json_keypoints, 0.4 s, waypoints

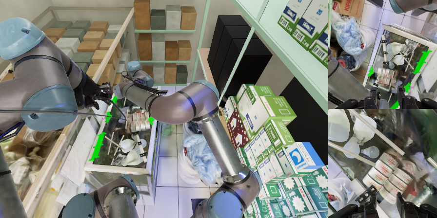R 699 123 49, 0 0 -100, 72 69 0, 36. L 279 172 483, 37 -13 -92, -24 94 -24, 36. Camera -110 -31 894, 66 -2 -75, -2 -100 1
{"right": {"points": [699.4, 123.1, 168.6, 678.8, 103.7, 48.6, 719.4, 142.3, 48.5]}, "left": {"points": [233.6, 187.7, 593.0, 271.8, 198.1, 476.3, 285.3, 144.9, 489.6]}}

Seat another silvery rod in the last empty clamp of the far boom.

{"right": {"points": [652.8, 186.6, 166.7, 648.1, 158.8, 46.7, 657.1, 213.9, 46.6]}, "left": {"points": [233.3, 188.2, 592.4, 271.7, 198.1, 475.8, 285.2, 145.3, 489.2]}}
